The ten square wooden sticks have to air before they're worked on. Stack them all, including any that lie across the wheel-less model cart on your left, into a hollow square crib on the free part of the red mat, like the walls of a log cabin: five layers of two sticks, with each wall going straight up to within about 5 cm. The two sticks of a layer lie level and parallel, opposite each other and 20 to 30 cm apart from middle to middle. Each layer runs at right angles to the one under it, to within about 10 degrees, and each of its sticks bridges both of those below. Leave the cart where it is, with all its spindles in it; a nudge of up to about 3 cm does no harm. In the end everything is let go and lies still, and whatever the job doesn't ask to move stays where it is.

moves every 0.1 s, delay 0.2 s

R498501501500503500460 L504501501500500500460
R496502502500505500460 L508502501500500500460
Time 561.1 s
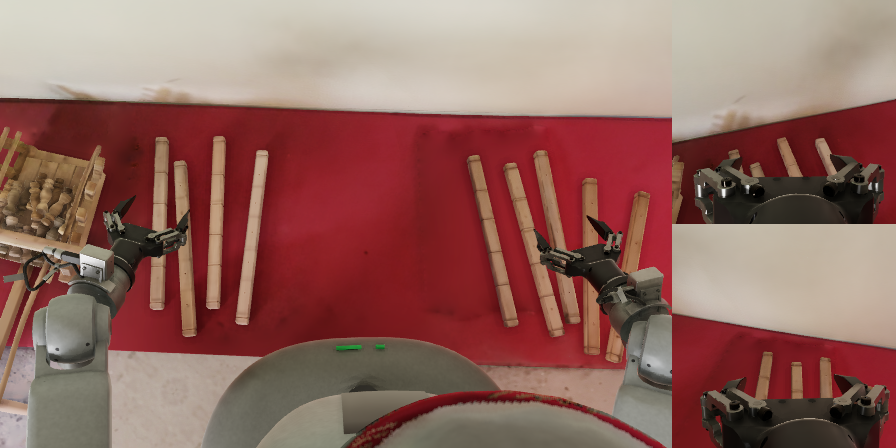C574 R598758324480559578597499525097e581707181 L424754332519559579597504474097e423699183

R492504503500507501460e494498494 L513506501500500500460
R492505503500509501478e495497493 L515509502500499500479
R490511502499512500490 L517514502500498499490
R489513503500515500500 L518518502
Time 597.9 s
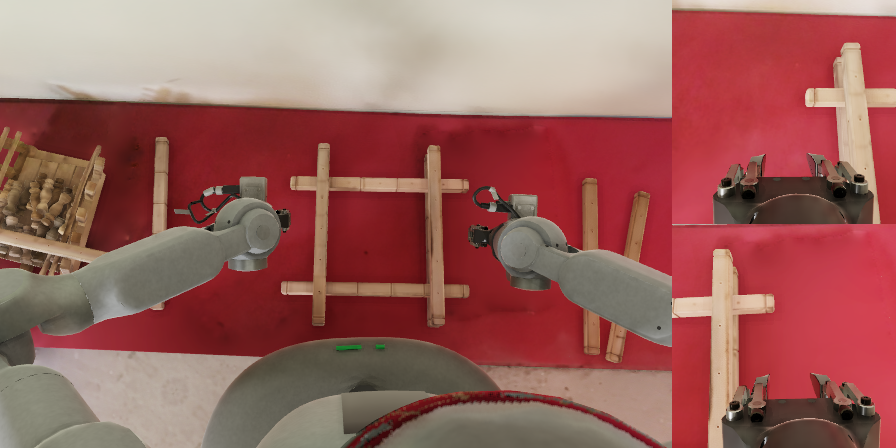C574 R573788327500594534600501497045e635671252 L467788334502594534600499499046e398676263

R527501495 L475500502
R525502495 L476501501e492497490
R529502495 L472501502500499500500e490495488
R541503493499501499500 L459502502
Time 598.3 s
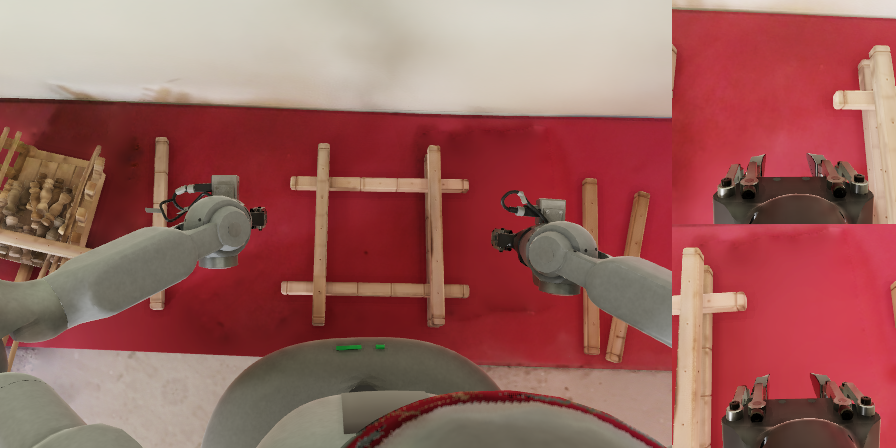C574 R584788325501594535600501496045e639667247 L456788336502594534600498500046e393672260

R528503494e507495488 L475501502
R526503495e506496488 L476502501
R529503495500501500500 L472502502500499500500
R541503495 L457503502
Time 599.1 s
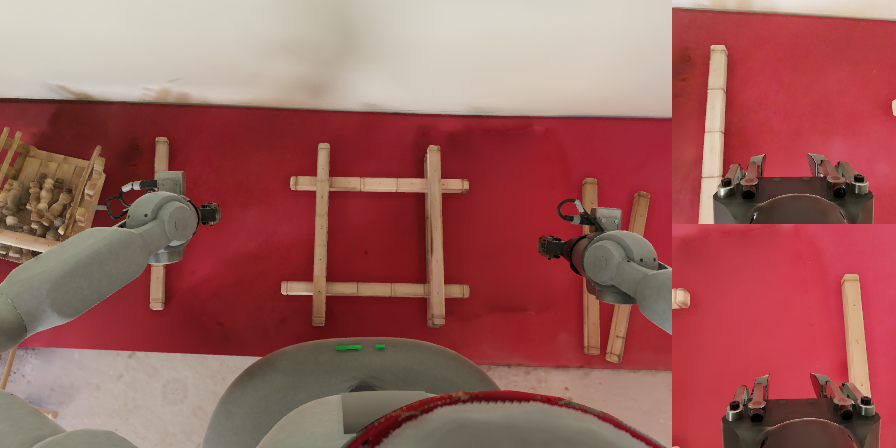C574 R605790322502594534600500494045e644660239 L433790338500594534600499503046e386667254

R528503495 L473503501
R526503494 L477502501500498501500
R524503494 L477502501
R530504494500502499500 L470503501
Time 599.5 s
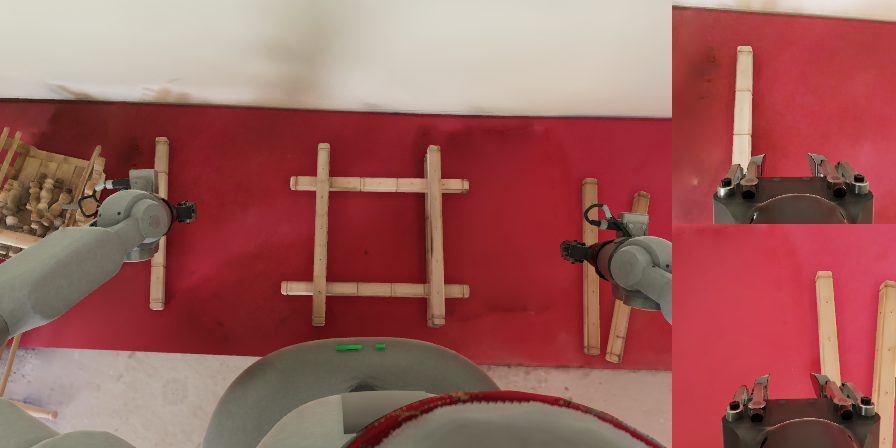C574 R616791320502594534600500493045e646657237 L422791339499594534600499504046e384664252

R524503495 L474503500
R514503496 L485501500
R512502496 L487501500
R511502497 L489501501
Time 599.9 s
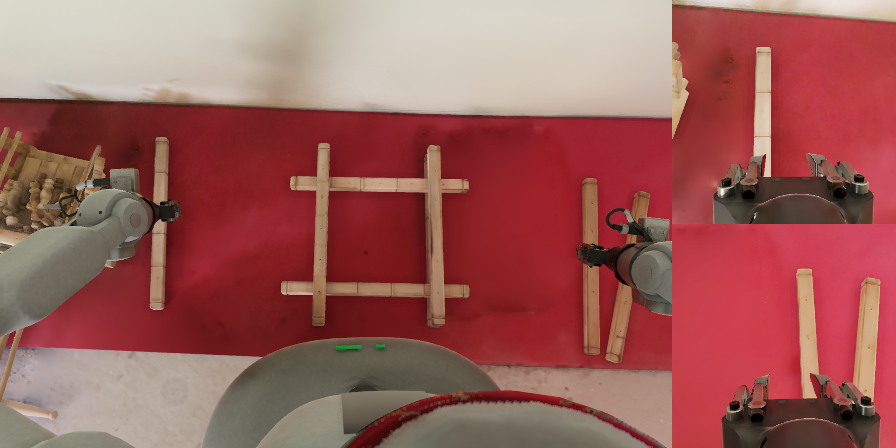C574 R625791318503594534600500491045e647655235 L412792340499594534600499505046e383663251

R512502497 L488501500
R511502497 L489500500
R509502496 L491501500
R509502496 L490501500
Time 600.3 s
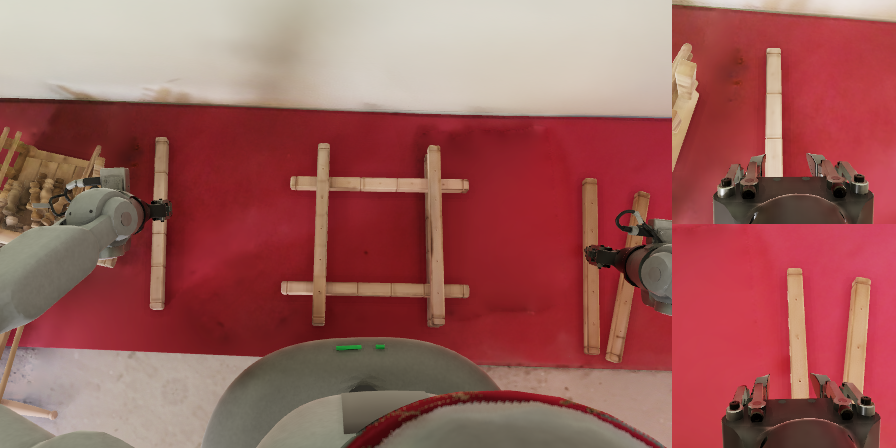C574 R628792318503594534600500491045e647654234 L409792340499594534600499505046e383662251

R509502497 L491501500
R507502497 L492500499
R504501497 L496500499e499495504
R501501498 L498500499e500496504
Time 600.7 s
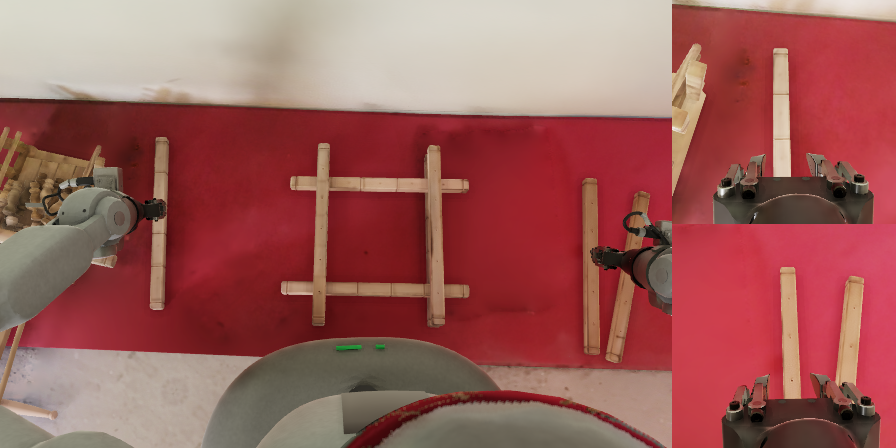C574 R632792317503594534600500491045e648654234 L406792340499594534600499505046e382661251

R501501498
R500501498
R500501498
hold
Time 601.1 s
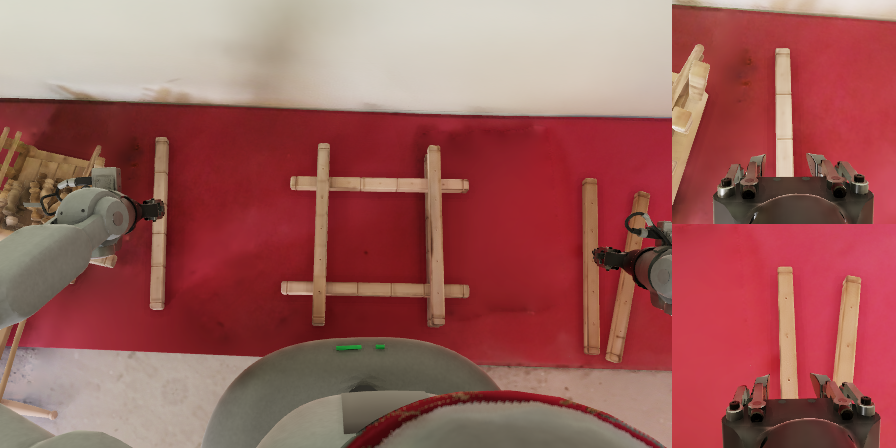C574 R632792317503594534600500491045e648654234 L406792340498594534600500505046e382661252

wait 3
R500507500 L500506500
R500513500 L500512501
R499522500 L501522500
R498528500 L502529499
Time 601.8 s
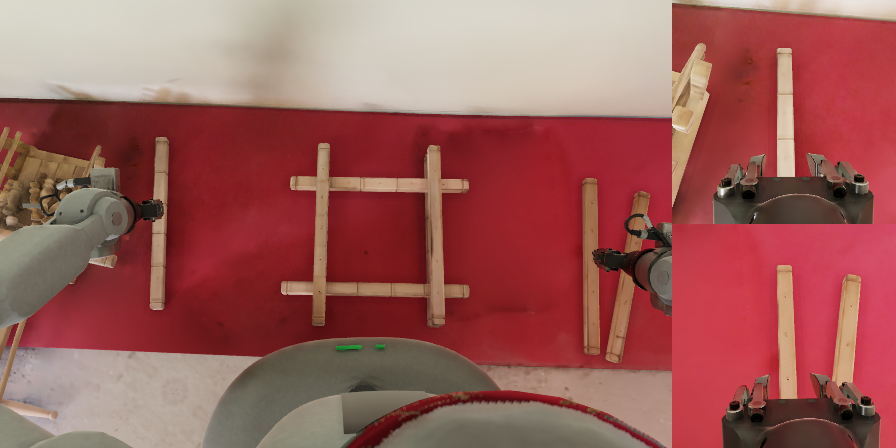C574 R632794317503594534600500491045e647655234 L405793341499594534600499506046e383661252

R498530500 L500530498
R499528499 L499528499
R500523500 L498523500
R500519500 L499520499
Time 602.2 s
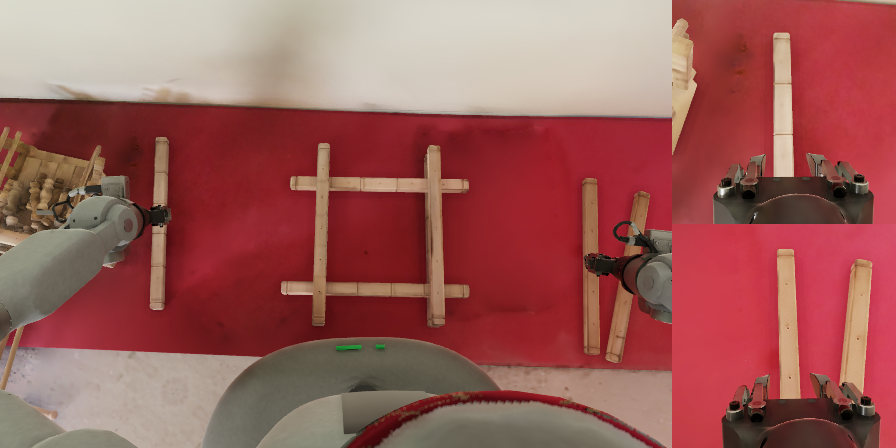C574 R632804317503594534600500491045e644661237 L406804341499594534600499506046e387667255

R499513501 L498513499
R499509501 L499509499
R499505500500500500460 L500505500499500500460
R500502500499500500460 L502503500499500500460
